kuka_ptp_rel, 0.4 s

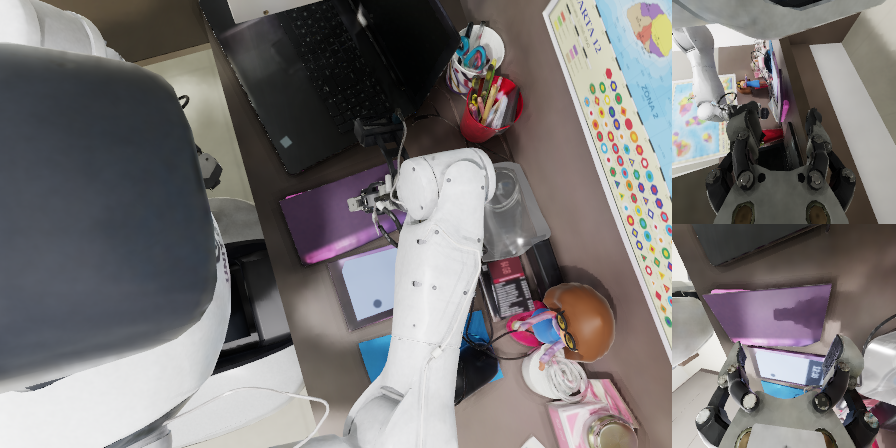R joints -15 -82 11 -75 -12 -23 87, 358 64 74, -21 20 -96, 98 0 -21, 110. L joints 146 -78 -106 -110 167 37 66, 89 176 40, 46 -86 -22, -10 20 -98, 61. Camera 233 -99 1005, 4 15 -99, 96 -27 0

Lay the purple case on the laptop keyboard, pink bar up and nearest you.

R: PTP_REL {A1 1.54, A2 -4.80, A3 -2.50, A4 7.63, A5 2.51, A6 -3.73, A7 0.02}
R: GRIP(109.5)
L: PTP_REL {A1 -0.12, A2 -0.64, A3 0.66, A4 -0.25, A5 4.33, A6 2.09, A7 -1.45}
L: GRIP(59.9)
